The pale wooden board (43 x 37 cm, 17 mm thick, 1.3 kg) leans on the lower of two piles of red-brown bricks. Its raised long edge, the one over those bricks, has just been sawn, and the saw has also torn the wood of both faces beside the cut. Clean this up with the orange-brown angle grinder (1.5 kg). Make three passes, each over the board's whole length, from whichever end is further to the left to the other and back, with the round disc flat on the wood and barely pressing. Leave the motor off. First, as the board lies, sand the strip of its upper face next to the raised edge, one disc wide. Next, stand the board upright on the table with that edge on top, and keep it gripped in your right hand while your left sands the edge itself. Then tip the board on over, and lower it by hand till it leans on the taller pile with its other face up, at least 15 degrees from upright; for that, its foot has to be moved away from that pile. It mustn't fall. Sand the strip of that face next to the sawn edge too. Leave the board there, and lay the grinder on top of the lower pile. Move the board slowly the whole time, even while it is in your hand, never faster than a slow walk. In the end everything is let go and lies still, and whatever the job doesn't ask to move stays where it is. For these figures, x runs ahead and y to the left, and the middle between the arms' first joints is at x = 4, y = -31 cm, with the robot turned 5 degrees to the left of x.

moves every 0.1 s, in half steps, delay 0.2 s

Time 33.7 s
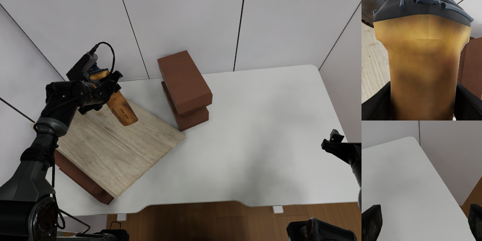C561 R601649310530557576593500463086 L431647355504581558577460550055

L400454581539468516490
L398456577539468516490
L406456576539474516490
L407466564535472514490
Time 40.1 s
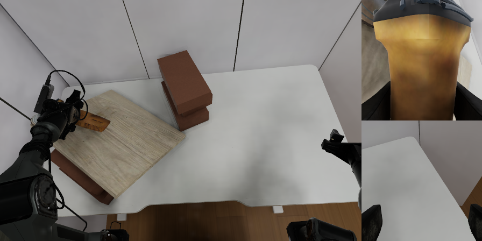C561 R601649310530557576593500463085 L390669349466582546534465587055

L515512473496496496490
L532520451492496492490
L551520434492498490490
L566520425488500489490
L561522431488500489490
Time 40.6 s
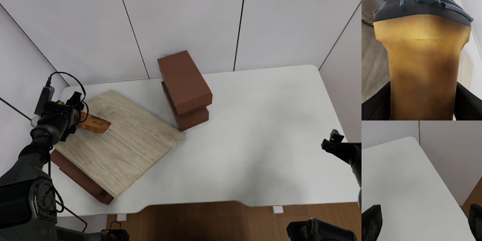C561 R601649310530557576593500463085 L392669346466582546534465587056

L563524427486500489490
L564524423486502489490
L570524417484502489490
L551524434484500491490
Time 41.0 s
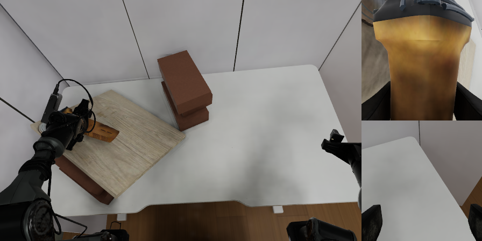C561 R601649310530557576593500463085 L400669339470583546537465586056

L551526434484500491490
L555526428482502491490
L564524417482504491490
L547524432482502491490
